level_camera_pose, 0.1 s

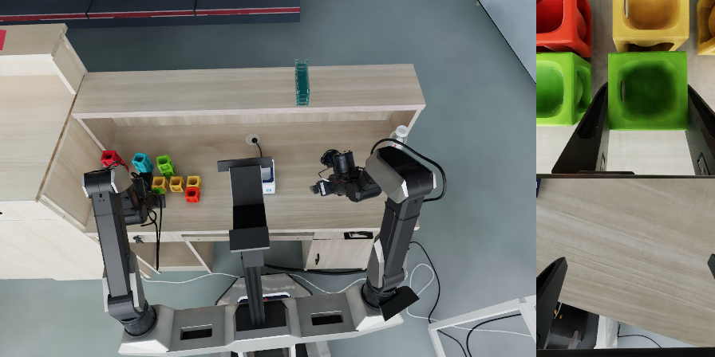R 173 968 536, -23 82 52, 95 6 32, 106. L -437 1082 551, 0 77 64, 100 0 1, 44. Camera 1108, -2 87 50, 100 2 0
R543742384477582552595506532106 L391770388500577564600500501044

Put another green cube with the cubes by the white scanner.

L391772388500576565600500500030
